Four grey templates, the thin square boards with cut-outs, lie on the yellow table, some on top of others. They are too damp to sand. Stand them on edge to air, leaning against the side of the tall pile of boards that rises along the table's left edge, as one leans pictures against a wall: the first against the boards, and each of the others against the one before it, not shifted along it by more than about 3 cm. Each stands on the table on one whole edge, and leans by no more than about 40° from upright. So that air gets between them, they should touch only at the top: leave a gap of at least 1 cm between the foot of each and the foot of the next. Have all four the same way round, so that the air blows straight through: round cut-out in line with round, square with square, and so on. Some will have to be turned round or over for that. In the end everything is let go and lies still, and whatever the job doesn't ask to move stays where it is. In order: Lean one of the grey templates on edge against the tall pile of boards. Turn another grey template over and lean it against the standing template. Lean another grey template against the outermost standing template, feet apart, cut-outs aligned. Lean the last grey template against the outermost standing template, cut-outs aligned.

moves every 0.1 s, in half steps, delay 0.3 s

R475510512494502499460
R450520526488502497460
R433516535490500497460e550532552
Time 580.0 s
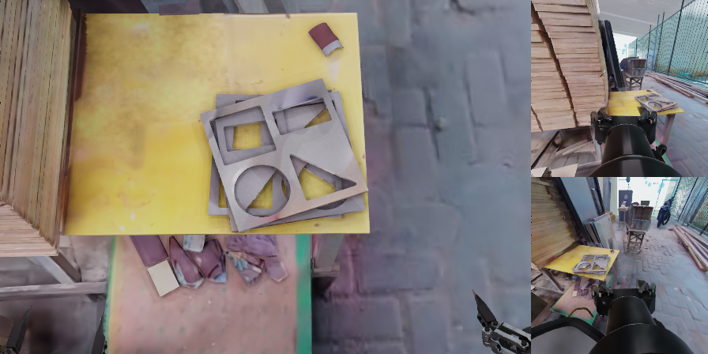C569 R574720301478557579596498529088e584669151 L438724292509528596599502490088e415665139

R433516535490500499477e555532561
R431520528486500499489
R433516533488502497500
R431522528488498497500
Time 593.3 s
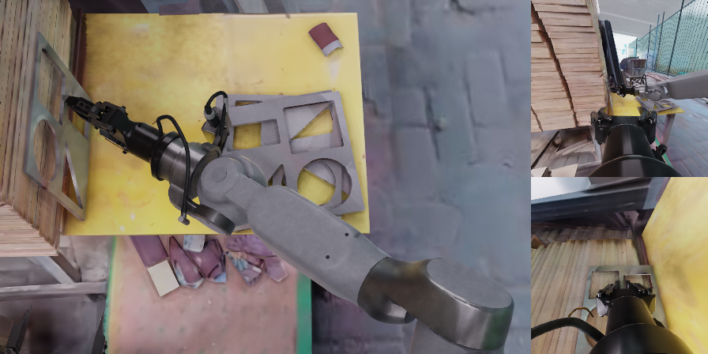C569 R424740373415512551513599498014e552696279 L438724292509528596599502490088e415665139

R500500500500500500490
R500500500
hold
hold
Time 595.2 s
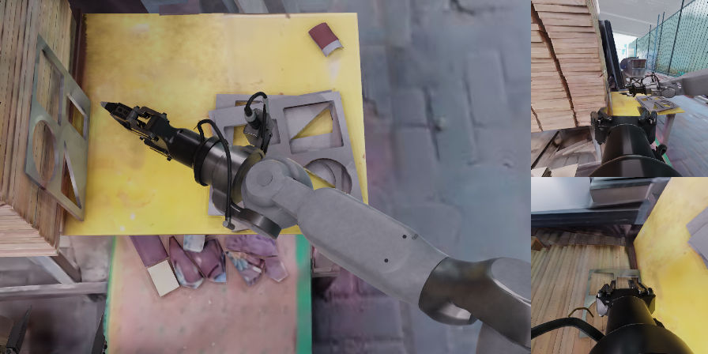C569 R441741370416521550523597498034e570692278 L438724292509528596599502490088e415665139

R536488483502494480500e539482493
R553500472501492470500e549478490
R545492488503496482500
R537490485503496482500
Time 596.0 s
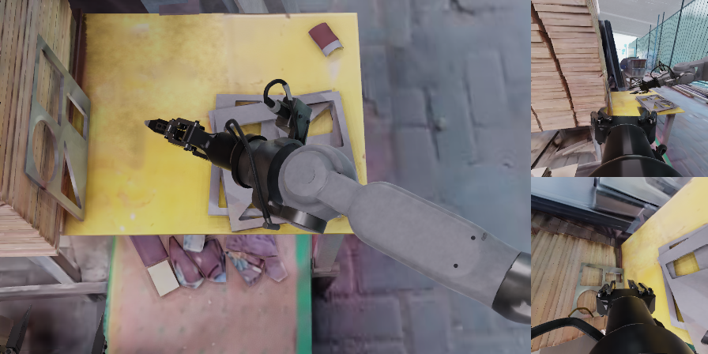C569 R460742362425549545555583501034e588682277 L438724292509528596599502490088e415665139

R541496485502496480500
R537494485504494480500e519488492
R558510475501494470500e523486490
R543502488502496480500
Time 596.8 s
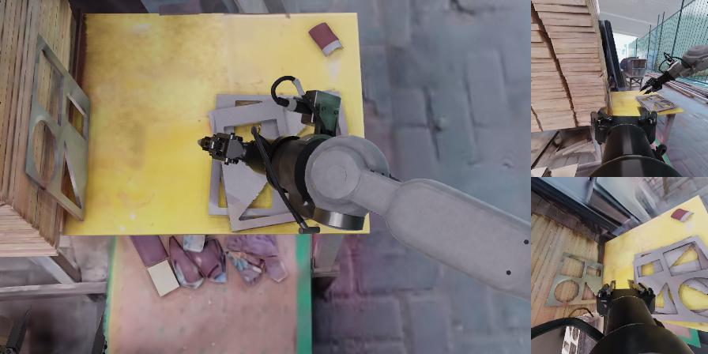C569 R480744355443571541580560507034e598673276 L438724292509528596599502490088e415665139

R558512479503494470500
R543504488502496478500e508496495
R539504485502496480500e506498495
R556510481502494472500
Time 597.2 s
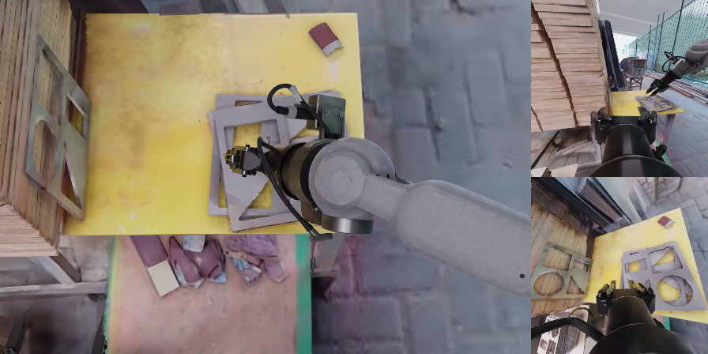C569 R490747351456580540589544509034e600669276 L438724292509528596599502490088e415665139

R541506485502496480500
R535512489502496480500
R545522488500496474500
R537520487500496478500
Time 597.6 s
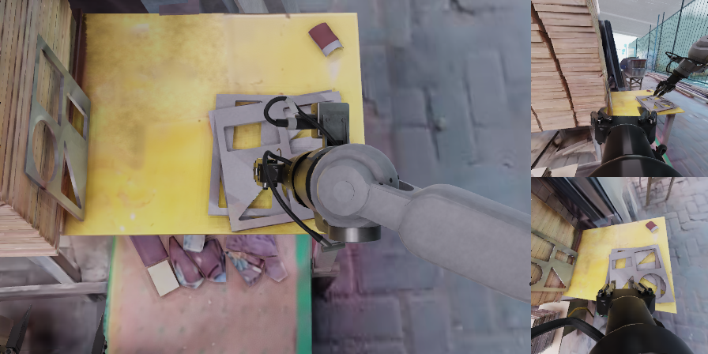C569 R500749348469587539595528513034e602667276 L438724292509528596599502490088e415665139

R519520494502494482500
R510524497502494482500
R508522501501496484500
R508518503501498486500
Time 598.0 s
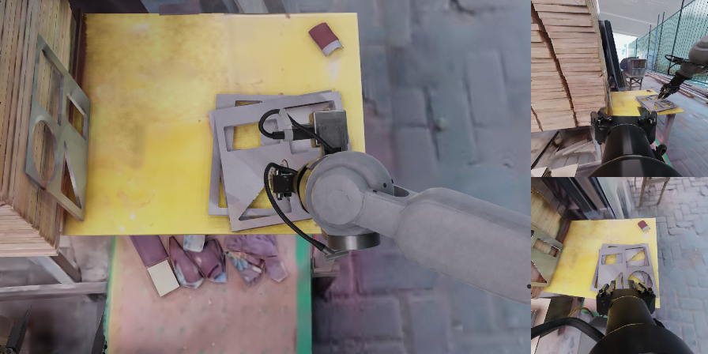C569 R508753346482590539598513515034e601666277 L438724292509528596599502490088e415665139

R508514503501500488500
R502512502e491490515
R502512504e495486512
R502510504
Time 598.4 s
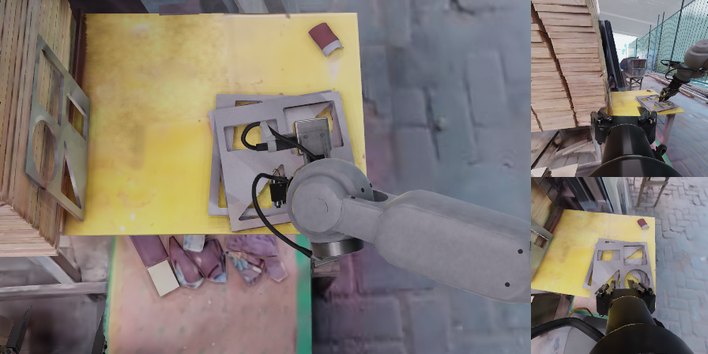C569 R510757345491592539598502517034e598667279 L438724292509528596599502490088e415665139

R502512504
R500508504
R500506502
hold
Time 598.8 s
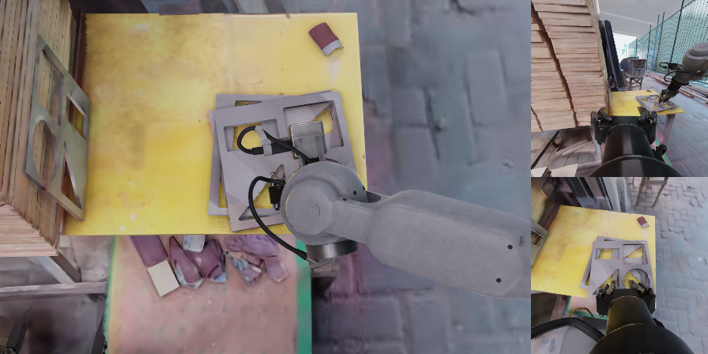C569 R510760346493592539598501517034e596666281 L438724292509528596599502490088e415665139

hold
hold
hold
R498502500
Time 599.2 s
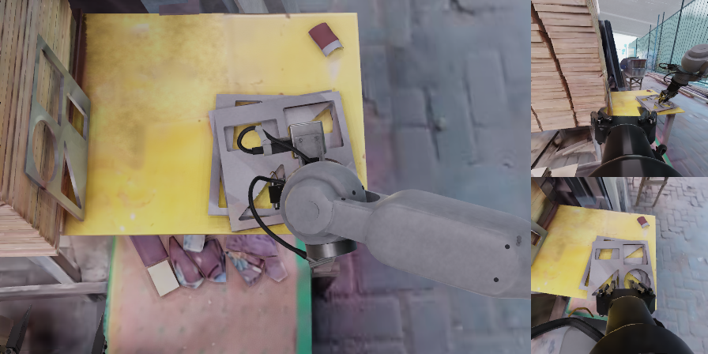C569 R510761346493592539598500517034e596667281 L438724292509528596599502490088e415665139

R496504498
R496506498
R498506500
R500506500
R502506500
R500508500e499490506
R500508500e497490508
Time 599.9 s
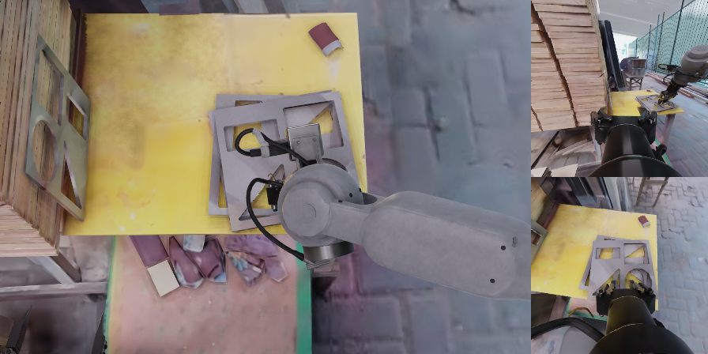C569 R509762346493592539598500517034e595667282 L438724292509528596599502490088e415665139

R500504502
R502506502
R502508500
R500500500
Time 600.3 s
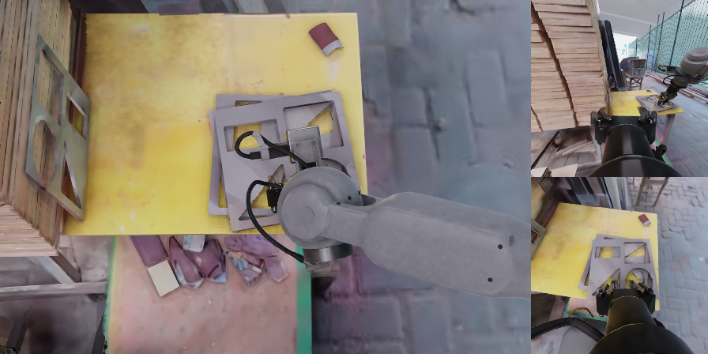C569 R509763346493592539598500517034e595666282 L438724292509528596599502490088e415665139

R500500500
hold
hold
R502500498500500500465
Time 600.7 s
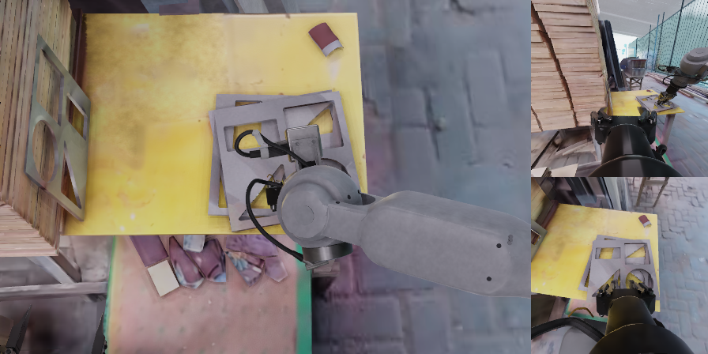C569 R509763346492592540598501517034e595666283 L438724292509528596599502490088e415665139

R502500498500500500465
R500500500500500500478
R500500500500500500487
R502498500500500500487
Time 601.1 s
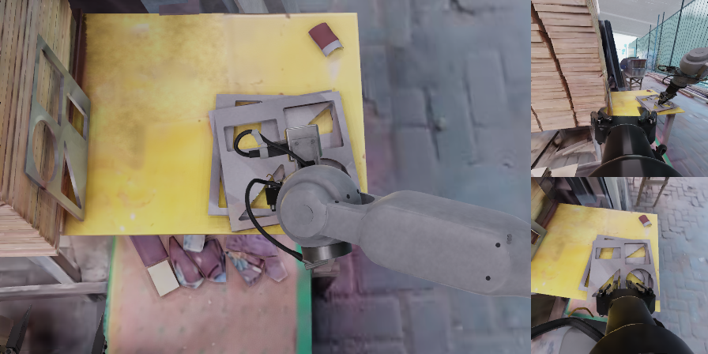C569 R509764346493592540598500517018e594666283 L438724292509528596599502490088e415665139

R500498500500500500487
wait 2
R498472498500500502490 L511492513503500488460
R494442498500502504490 L522484528504500476460
R478426502503506512490 L527480534504500472463
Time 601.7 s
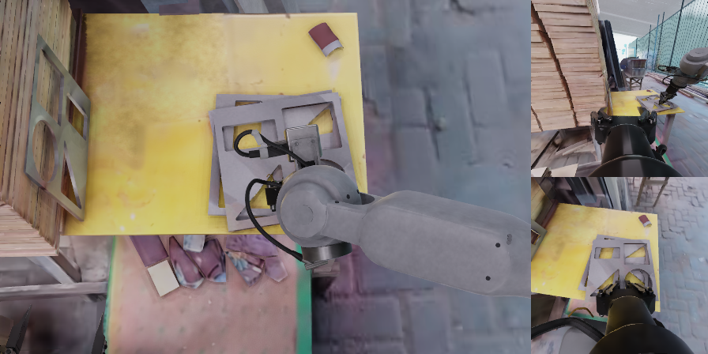C569 R509764346493592539598500517014e595666283 L438724292509528596599502490088e415666139

R462430501504508518490 L525482532506500474482
R474458496501504512490 L516488521503500484493
R470460495501506514490 L514490519503500484500e491520515
R458452496502512522490 L520486524504500480500e491526517
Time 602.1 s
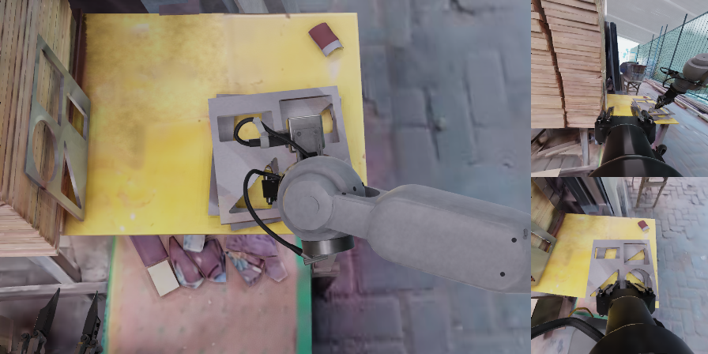C569 R506754346489591540599506514014e596664282 L442721297513524596599486490045e415670141

R458454494502510520490e505516486 L518490522503502484500
R458456492500508520490e505518486 L520488522503502482500
R454452492500510524490 L520488524504500478500
R460454495502510520490 L518488522503500482500
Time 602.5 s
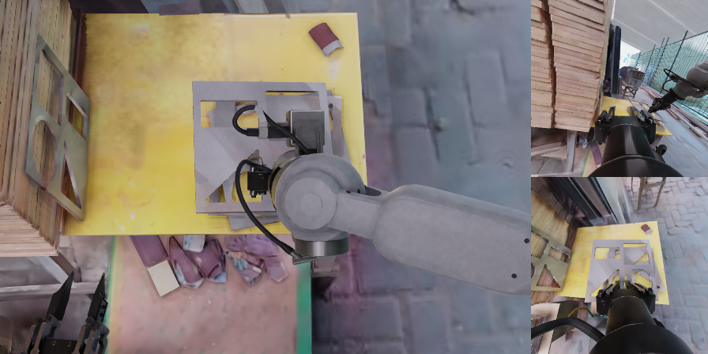C569 R499745345480589542598518508014e598664282 L445718301516520597596474490041e415676144

R460456493502510520490 L518490522503500482500
R453450492502510524490 L520488524504500480500
R456454492502508520490 L518490522503500482500e492524521
R456454492500508520490 L518488522503500482500e488524523
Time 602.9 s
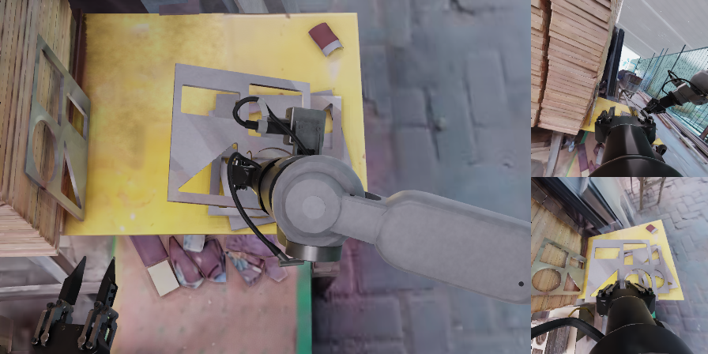C569 R490736344470585544594533501014e598666280 L449715306518515597591461489041e415681147

R449448492500510524490e489528493 L522488524504502480500
R454452494502508520490e489528493 L518488522503500482500
R455454490502508520490 L518488524503500482500
R454452494502510522490 L520488524504500480500e498526524
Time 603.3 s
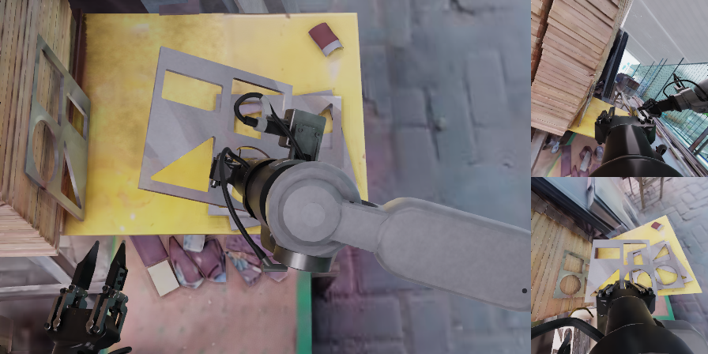C569 R481727342461579547588547494014e597669279 L453713310520510597585449488041e415686151

R456452494502508520490 L516490521503500484500e492522523
R474472496501504512490 L511496511501502492500
R478476496501504510490 L509496509501500492500
R478476496501506510490 L509496511501500490500
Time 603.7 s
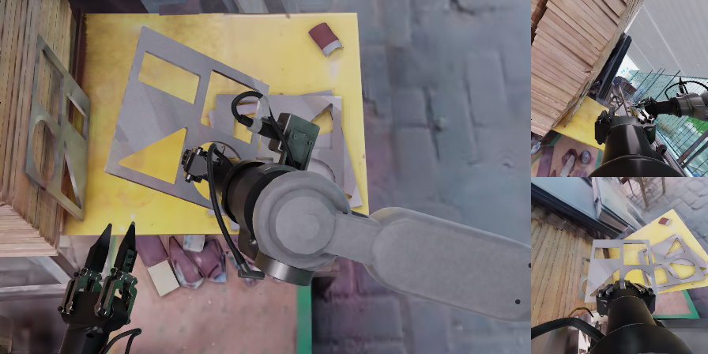C569 R473718341453572551580560489014e595673278 L456710315521504598577438486041e417691155

R476474494501504510490 L509496511503500490500e491510515
R482478497501502508490 L507496509502500494500e485508515
R486480499501502508490e492516495 L507500507500502496500
R486482499501502506490e492516495 L505498506
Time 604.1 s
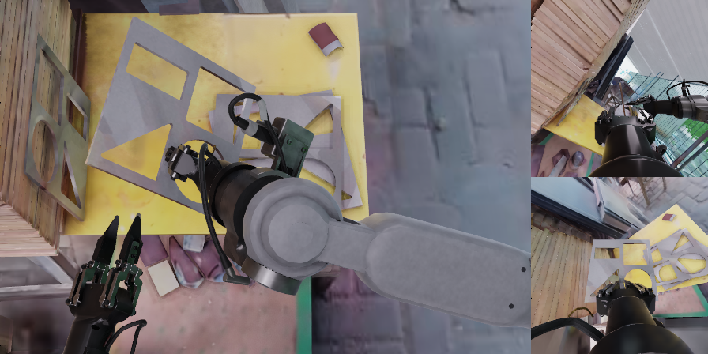C569 R468714340450569553574565486014e593675279 L458709317521502598573433486041e416693157

R488486499501502506490 L506498504500500496500
R488484499501502506490 L506498504
R490484499 L506498504501500494500e491504509
R490484499502502504490 L503498506e487504511
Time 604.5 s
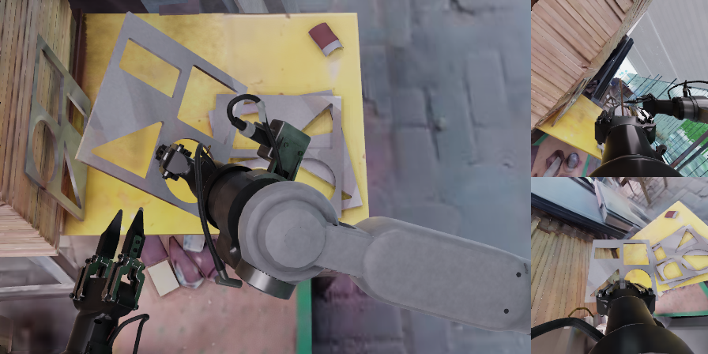C569 R466711340448566554571569485014e591678278 L459708318522501598571431485041e415694159

R494488501 L504502502
R498492500
R498494500
R498494502
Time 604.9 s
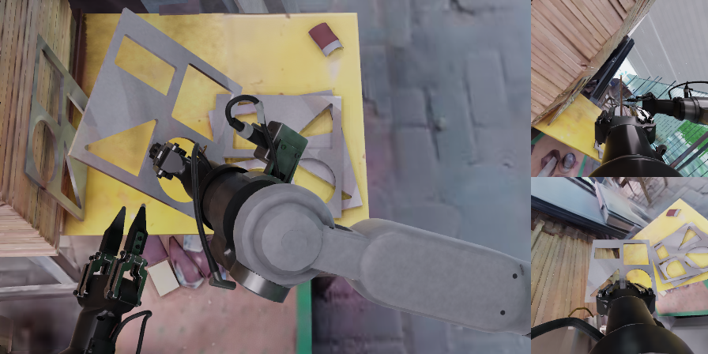C569 R464709340447565555569570484014e590678278 L460707319521500598569429485041e414695161

R500494502
R500494502
R500494502
R500494502
R500494502
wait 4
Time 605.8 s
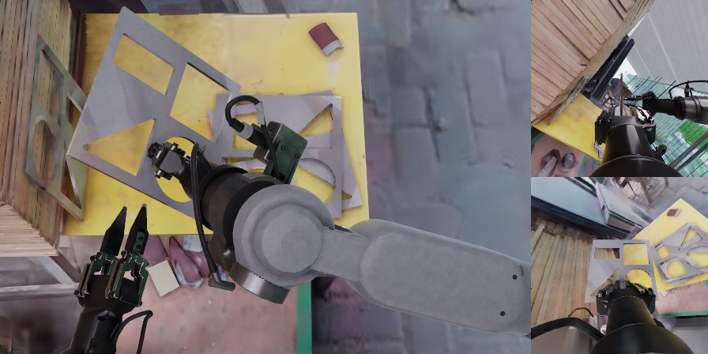C569 R464709340446564555569571484014e590679278 L460708319522500598569429485041e414696161

hold
L504500524500502498500
L508500547498504498500
L509496557
L513496557
L512498543
L507498531e493518536
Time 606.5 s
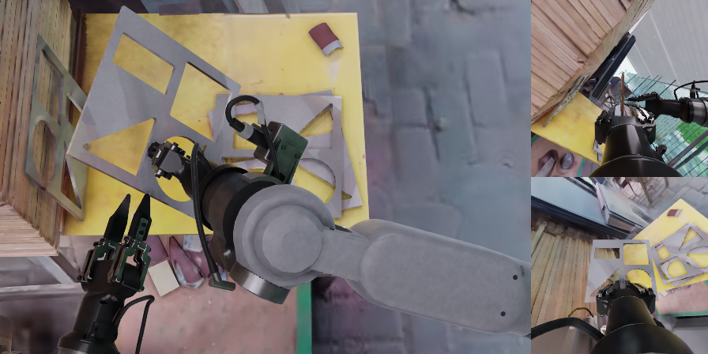C569 R464709340446564555569571484014e590679278 L461708325523501597568429484041e414699166

L505500514500500500460e488508519
L504498504500502500460
L502500500500502500472
L500498500500500500492
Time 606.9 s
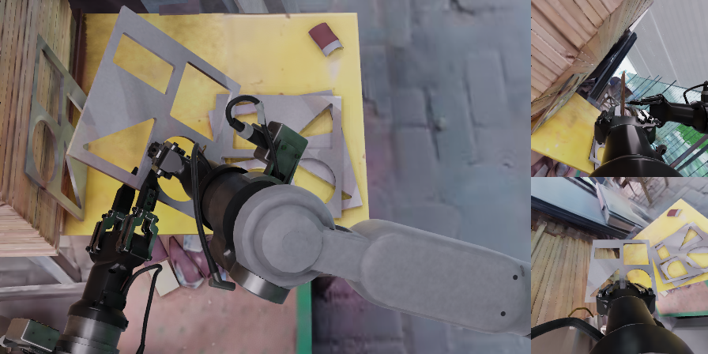C569 R464709340446564555569571484014e590679278 L463708333523500597568428484035e414705174

L500498500500500500495
L500498500500500500495
L500498500500500500495
hold
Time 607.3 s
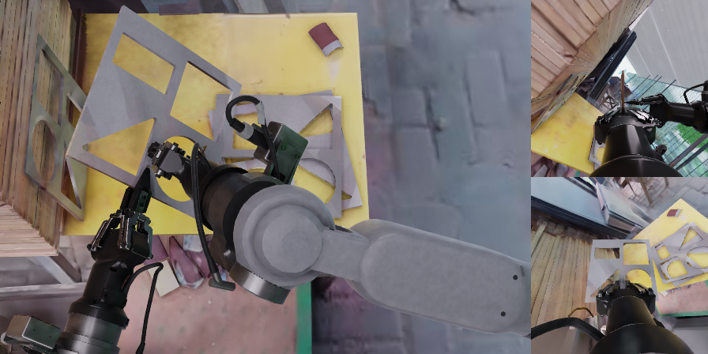C569 R464709340446564555569571484014e590679278 L463708333524501597568428484006e413705175

hold
R500500500500500500522
R500500500500500500522
R500502500500500500518
R500502498500500500505
R519482490
R538460479
R536458481
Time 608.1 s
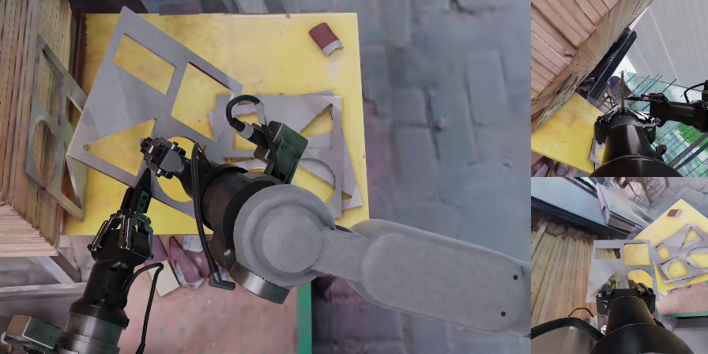C569 R464708340446564555568571484034e591678278 L463708333524501597568429484006e413705175

R534458479 L498498502509500535495
R540456475 L498498502518500570495
R536458481 L504500500517502562495
R534458479e528490480 L506502499515502561495
